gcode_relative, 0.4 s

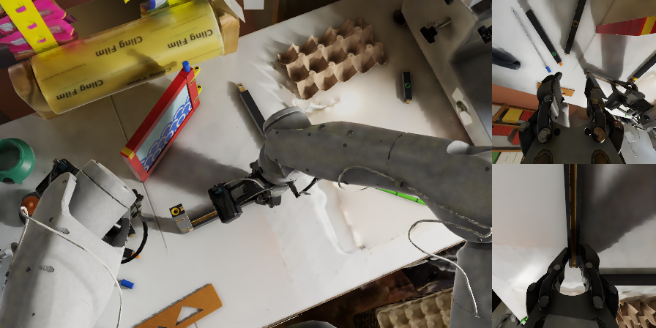R 440 -123 13, -1 26 -97, 100 5 0, 19. L 452 119 166, 15 -1 -99, 47 -88 8, 39. Camera 200 2 1063, 28 -12 -95, -39 -92 0

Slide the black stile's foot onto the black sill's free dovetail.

T1 G91 G1 X0.0 Y0.0 Z0.0 A0.0 B0.0 C0.0 S4.1
T2 G91 G1 X-1.1 Y15.5 Z-3.7 A0.1 B-0.6 C3.8 S40.0
